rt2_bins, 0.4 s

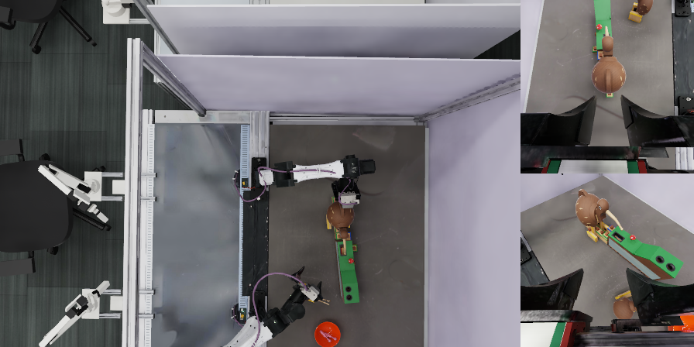R 228 -96 189, 61 71 -35, 76 -65 0, 89. L 353 226 221, 6 -82 -56, -100 -7 0, 47. Camera 56 289 2009, -3 2 -100, 100 1 -3

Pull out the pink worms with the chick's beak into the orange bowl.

0 128 128 128 128 128 128 1 128 128 128 128 129 128 117
